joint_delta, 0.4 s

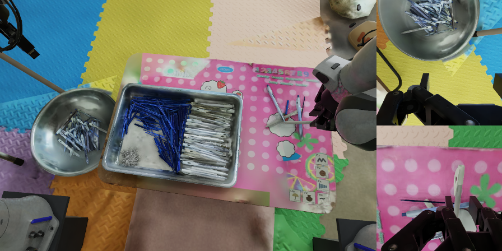R joints 1 2 22 -160 -2 163 -64, 348 -329 324, 0 0 -100, -100 5 0, 30. L joints -20 -3 26 -141 2 138 38, 468 524 440, 0 0 -100, 57 82 0, 89. Camera 51 -8 984, 36 7 -93, 8 -100 -5

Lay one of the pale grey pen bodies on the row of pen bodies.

R500499503500502498497500
